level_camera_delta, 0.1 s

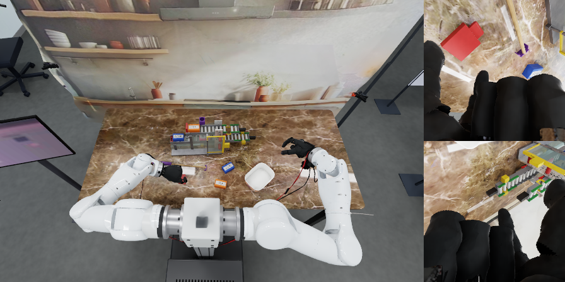R 368 993 553, -93 33 16, -31 -47 -83, 51, tips -8 -107 213, 5 -178 200, -24 -127 100, -12 -128 91, 9 -120 81. L -182 1197 504, 7 98 18, 100 -8 1, 52, tips -40 112 206, -23 172 201, -28 125 101, -16 123 93, 2 118 86. Camera 1264, 0 85 53, 100 0 0

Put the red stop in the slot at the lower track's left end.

R500500500500500500499t500500500 L506503498502504501503t500500500i500500500
